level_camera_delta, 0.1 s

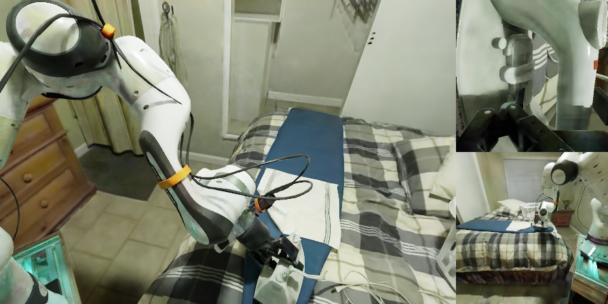R 173 590 297, 72 58 -38, 49 -82 -30, 73. Camera 714, 1 59 81, 100 -2 0

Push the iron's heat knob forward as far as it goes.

R506505511499500500499
